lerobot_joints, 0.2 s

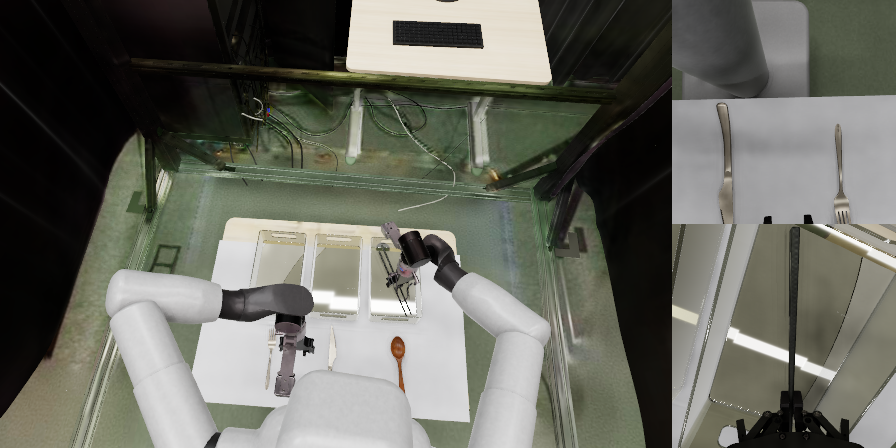R joints 73 22 -104 -59 120 60 -29, 482 -147 81, 0 1 -100, 40 -92 -1, 4. L joints -93 37 127 -113 10 -12 -58, 249 130 133, -17 0 -99, -2 100 0, 31. Camera 46 20 1292, 46 3 -89, 9 -100 1
{"right_j1.pos": 73.4, "right_j2.pos": 21.8, "right_j3.pos": -103.7, "right_j4.pos": -58.6, "right_j5.pos": 119.9, "right_j6.pos": 60.4, "right_j7.pos": -29.1, "right_grip.pos": 5, "left_j1.pos": -93.0, "left_j2.pos": 36.7, "left_j3.pos": 127.0, "left_j4.pos": -113.5, "left_j5.pos": 9.6, "left_j6.pos": -12.1, "left_j7.pos": -57.9, "left_grip.pos": 44}

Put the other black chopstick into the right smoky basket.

{"right_j1.pos": 71.6, "right_j2.pos": 17.4, "right_j3.pos": -107.9, "right_j4.pos": -51.8, "right_j5.pos": 115.7, "right_j6.pos": 58.0, "right_j7.pos": -22.6, "right_grip.pos": 0, "left_j1.pos": -93.0, "left_j2.pos": 36.7, "left_j3.pos": 127.0, "left_j4.pos": -113.5, "left_j5.pos": 9.6, "left_j6.pos": -12.1, "left_j7.pos": -57.9, "left_grip.pos": 45}
